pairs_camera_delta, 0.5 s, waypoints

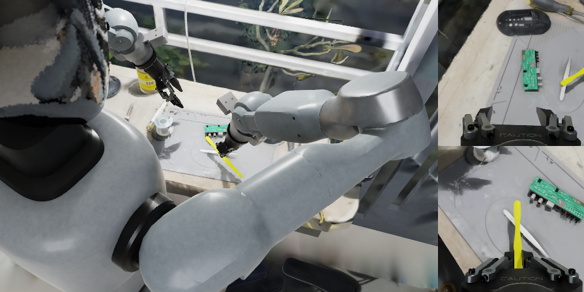R 12 26 1140, -22 34 91, 79 -48 37, 12. L -116 -146 1177, 46 49 74, 10 80 -59, 68. Camera 984, 1 -59 -80

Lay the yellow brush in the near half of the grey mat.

R: position x=-31 y=+6 z=-4 rotation rx=+0.4 ry=-12.4 rz=-17.2 grip=-12 | L: position x=+0 y=+0 z=+0 rotation rx=+0.1 ry=+0.3 rz=+0.0 grip=+1
